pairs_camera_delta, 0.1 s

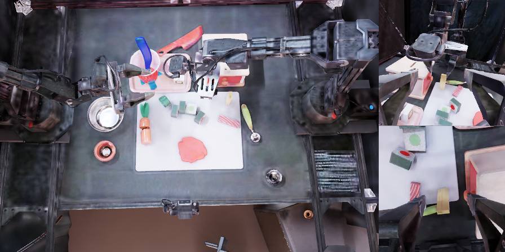R 67 -127 1000, 6 26 96, 12 -96 26, 53. L -113 -121 896, 98 -18 5, 19 91 -36, 64. Camera 1070, 1 -24 -97

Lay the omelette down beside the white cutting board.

R: position x=+13 y=+7 z=+4 rotation rx=+0.0 ry=+9.4 rz=-5.3 grip=-1 | L: position x=+0 y=+0 z=+0
